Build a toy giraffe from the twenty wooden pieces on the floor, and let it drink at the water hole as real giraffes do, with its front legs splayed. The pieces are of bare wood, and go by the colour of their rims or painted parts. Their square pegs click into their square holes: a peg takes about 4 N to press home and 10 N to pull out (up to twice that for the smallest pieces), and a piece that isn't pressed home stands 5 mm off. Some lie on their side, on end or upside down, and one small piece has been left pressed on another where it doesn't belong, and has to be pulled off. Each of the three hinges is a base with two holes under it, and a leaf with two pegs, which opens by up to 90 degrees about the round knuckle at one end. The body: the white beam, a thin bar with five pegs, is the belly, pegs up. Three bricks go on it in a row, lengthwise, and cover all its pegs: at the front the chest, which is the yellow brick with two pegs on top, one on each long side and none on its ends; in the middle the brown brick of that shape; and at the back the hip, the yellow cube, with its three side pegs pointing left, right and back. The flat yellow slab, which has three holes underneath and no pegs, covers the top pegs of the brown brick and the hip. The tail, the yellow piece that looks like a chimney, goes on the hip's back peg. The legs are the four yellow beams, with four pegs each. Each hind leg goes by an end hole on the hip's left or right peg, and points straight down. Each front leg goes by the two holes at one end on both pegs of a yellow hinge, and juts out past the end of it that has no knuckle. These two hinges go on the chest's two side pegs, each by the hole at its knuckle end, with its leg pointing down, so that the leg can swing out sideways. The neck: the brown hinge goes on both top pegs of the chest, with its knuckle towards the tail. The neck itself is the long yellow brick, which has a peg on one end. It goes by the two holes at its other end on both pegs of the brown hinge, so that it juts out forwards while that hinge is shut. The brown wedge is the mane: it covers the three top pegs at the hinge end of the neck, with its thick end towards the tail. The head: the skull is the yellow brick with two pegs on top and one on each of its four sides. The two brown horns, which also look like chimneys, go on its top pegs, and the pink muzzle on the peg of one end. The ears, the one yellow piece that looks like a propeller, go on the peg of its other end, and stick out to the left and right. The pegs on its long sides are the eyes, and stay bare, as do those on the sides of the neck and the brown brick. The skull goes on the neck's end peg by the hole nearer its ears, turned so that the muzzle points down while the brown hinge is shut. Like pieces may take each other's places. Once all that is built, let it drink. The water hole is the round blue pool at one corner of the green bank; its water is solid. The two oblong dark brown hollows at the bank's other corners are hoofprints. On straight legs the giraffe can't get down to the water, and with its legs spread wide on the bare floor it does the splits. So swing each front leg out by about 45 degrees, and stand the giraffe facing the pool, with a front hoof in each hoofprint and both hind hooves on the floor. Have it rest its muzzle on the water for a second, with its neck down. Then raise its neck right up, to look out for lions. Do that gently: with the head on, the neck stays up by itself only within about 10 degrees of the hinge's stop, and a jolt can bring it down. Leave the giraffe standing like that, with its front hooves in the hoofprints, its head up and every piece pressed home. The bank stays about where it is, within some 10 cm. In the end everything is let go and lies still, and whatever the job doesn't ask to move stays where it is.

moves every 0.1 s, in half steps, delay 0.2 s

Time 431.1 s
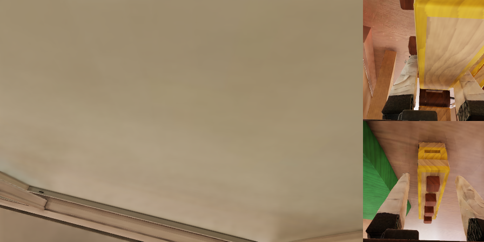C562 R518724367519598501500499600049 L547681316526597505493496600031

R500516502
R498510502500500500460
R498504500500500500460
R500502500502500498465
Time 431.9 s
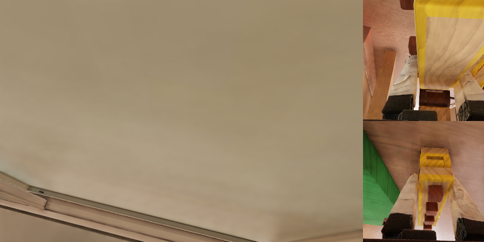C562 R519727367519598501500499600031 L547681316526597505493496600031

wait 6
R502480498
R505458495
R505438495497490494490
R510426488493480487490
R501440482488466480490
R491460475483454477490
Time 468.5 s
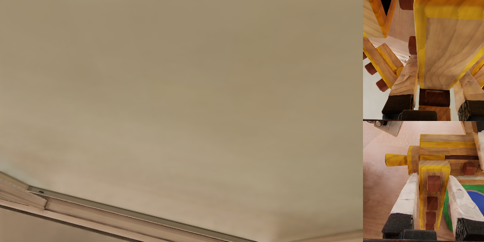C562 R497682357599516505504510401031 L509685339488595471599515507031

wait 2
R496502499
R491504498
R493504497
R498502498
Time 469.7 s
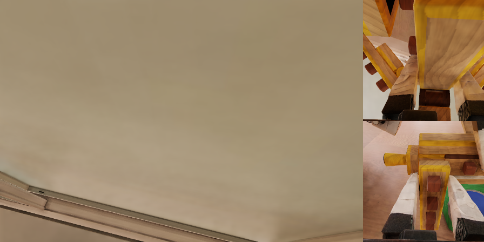C562 R498683356599516505504510401031 L509685339488595471599515507031

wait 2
R502500502
hold
R504500501
R504500501
R506500501
R506500501
R506500501
R504500499
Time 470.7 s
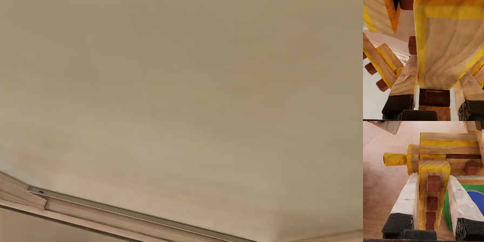C562 R498683357599516505504510401031 L509685339488595471599515507031

R508500500
R512500500
R510500500
R504500499
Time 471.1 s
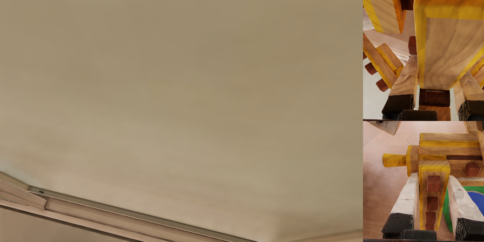C562 R500684357599516505504510401031 L509685339488595471599515507031

hold
hold
R506498501501500496490 L494498499
R511498502501500494490 L489494496501498504490
R513498502 L483492495499496506490
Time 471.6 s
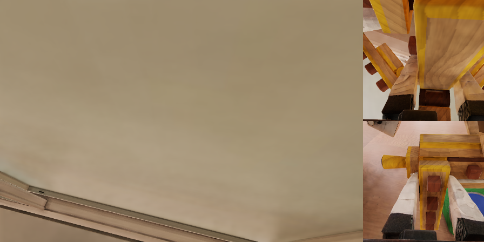C562 R500684357599516505504510401031 L509685339488595471599514506031

R513496502 L476490492500494510490
R511496502 L476490492500496510490
R509496502 L480492494500496508490
R506494501 L480490494500496508490
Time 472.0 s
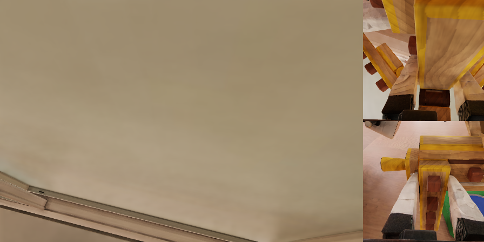C562 R501684357599514505504510401031 L509686339489595471599514506031

R507494503 L482490493500494508490
R502496500 L489494496499496506490
R498496498500498500490 L493496497499496506490
R493496497 L498498498499498504490
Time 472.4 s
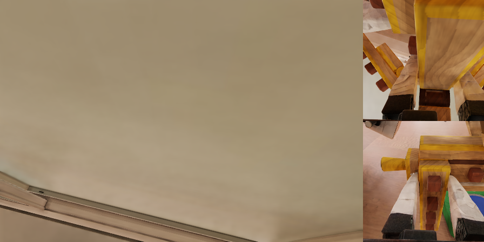C562 R501684357599514505504510401031 L509686339489595471599513506031

R491498498500500502490 L502500500500498502490
R489498498 L508502500500500498490
R487500498499500504490 L513504502
R488500500 L514506501501502496490
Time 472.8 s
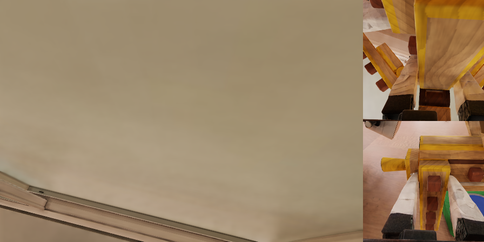C562 R501684357599514506504511401031 L509685339488595471599515507031

R490498500 L513506502
R492500500 L513504502
R492500500 L514504501
R492500500 L514504501499502494490
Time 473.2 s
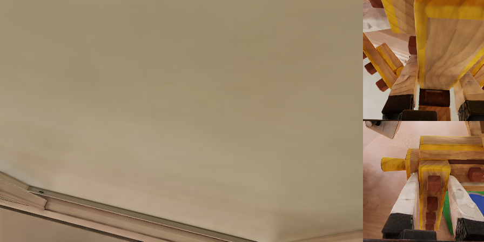C562 R501684357599515506504511401031 L508685339487595471598516507031

R494500501 L514504501
R492500501 L513504502
R494500501 L511504502
R494500501 L511504502
R494502501 L509504502
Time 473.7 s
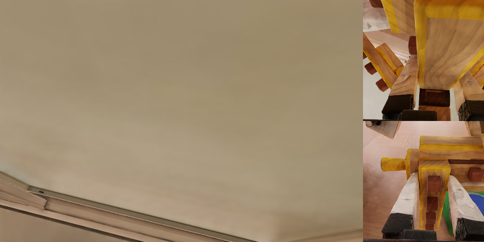C562 R500684357599515506504510401031 L508685339486595471598516507031

R496502501 L509504502
R496502503 L509504502
R496502501 L509504502
R496502501 L509504504
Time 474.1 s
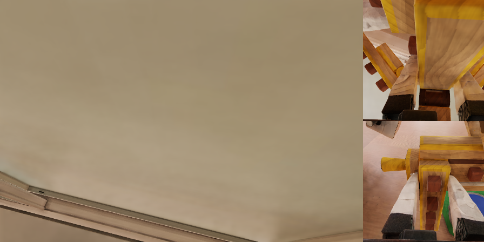C562 R500683357599515506504510401031 L508685339486595470598517508031

R496502501 L509504502
R496502503 L509504502
R496502503 L509504504
R496502501 L509504504
R498502500 L511504502
R498500500500500500520 L504502501500502498490
R500500500500500500520 L500500500500500500490
R484496499500500500516
R475490497 L484494501501498508490
R456490492504500501500 L482494499501498508490
R445490488509502504500 L482494499501498508490
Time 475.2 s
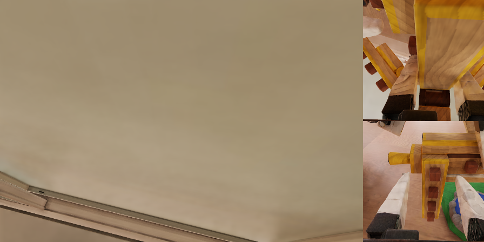C562 R497683357599515506504510401049 L511686339491595470599512506031

R456500482525506514500 L482494499501498508490
R473508477539508521500 L481492497500498510490
R489512476545508522500 L485494497500498508490
R496510476545510522500 L492496500
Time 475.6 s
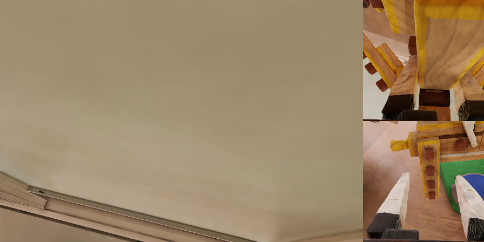C562 R487684356597521506501525403049 L510686339489595471599513506031

R497512472543514524500
R495514472543516524500
R495514472543518524500
R494514471543520524500
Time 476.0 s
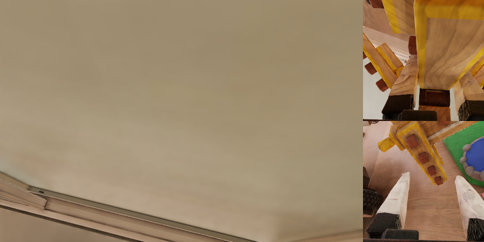C562 R484687353593536509485557419049 L509685339488595470599515507031

R496512470541520525500 L504500497503492504490
R496512470541522525500 L505498495505484505490
R496512470539526525500 L512498490507476507490
R496514470537526526500 L516500487508470511490
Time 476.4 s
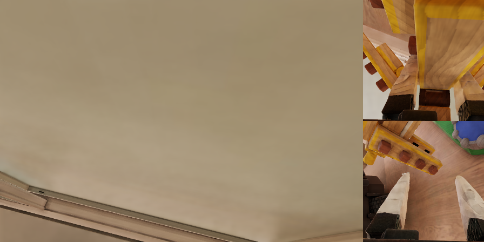C562 R481691350586550511462576447049 L509685339486595471598517511031

R497514472537528526500 L520500486508466513490
R499514472535530526500 L522500488510466510490
R497514472535532526500 L520498488510466508490
R497512472533532526500 L520498486510466508490
